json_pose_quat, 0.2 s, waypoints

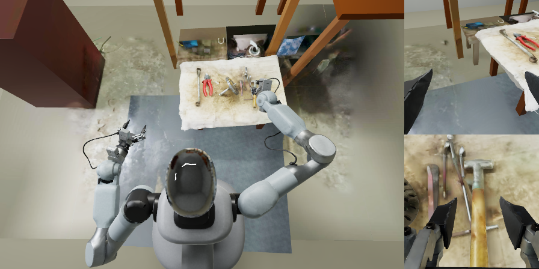R 696 -365 109, 68 -7 -73, -11 -99 0, 46. L 418 327 216, 92 -27 -28, -28 -96 -2, 92. Camera -17 -34 1269, 33 1 -94, 1 -100 -1
{"right": {"position": [0.696, -0.365, 0.109], "rotation": [0.018, 0.928, -0.051, 0.368], "gripper": 0.046}, "left": {"position": [0.418, 0.327, 0.216], "rotation": [0.080, 0.792, -0.119, 0.594], "gripper": 0.092}}

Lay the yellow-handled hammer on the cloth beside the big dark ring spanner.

{"right": {"position": [0.694, -0.370, 0.106], "rotation": [0.021, 0.928, -0.054, 0.368]}}
